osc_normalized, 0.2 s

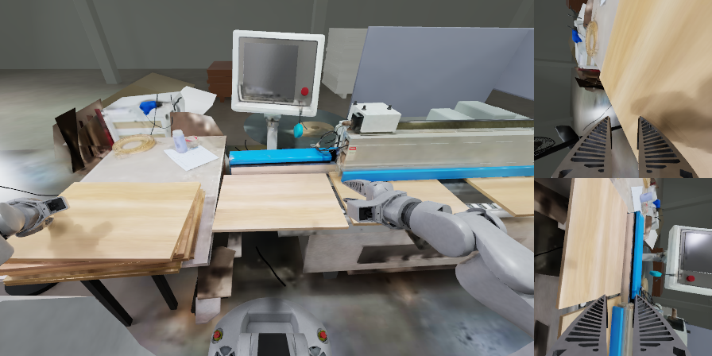R 296 -231 234, 86 19 -47, 46 10 88, 44. L 278 745 155, 65 53 -55, -43 -34 -84, 45. Base. Camera -224 26 665, 81 -1 -59, 0 -100 1

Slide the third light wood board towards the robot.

[0.000, 0.000, 0.000, 0.000, 0.000, 0.000, 0.24, -0.071, -0.027, -0.078, -0.013, 0.019, 0.005, 0.24, -0.001, 0.000, -0.005]
